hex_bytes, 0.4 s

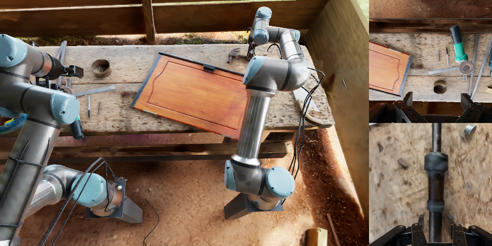R 420 1047 1042, 0 100 1, -24 1 -97, 43. L -420 655 549, -2 87 49, -100 0 -3, 88. Camera 1074, 1 88 47, 100 -1 0

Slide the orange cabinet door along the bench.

82D87C6437E98077AF409800800800800800800000
